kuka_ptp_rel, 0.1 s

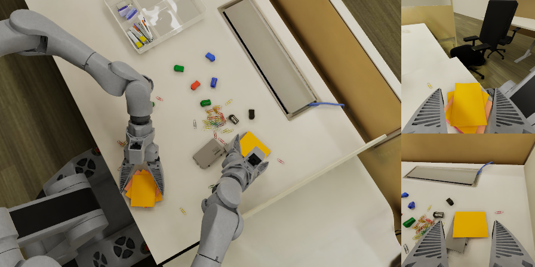R joints 1 -60 -65 -103 98 -40 -25, 632 -153 70, 55 32 -77, 32 -93 -16, 118. L joints 6 46 73 -109 -20 13 -63, 268 -97 61, -40 -65 -64, -85 52 0, 119. Camera 364 -300 1330, 12 21 -97, 88 -48 0

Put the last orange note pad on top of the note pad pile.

R: GRIP(120.0)
L: PTP_REL {A1 -1.45, A2 0.52, A3 1.10, A4 -0.65, A5 -0.97, A6 0.16, A7 0.60}
L: GRIP(119.9)
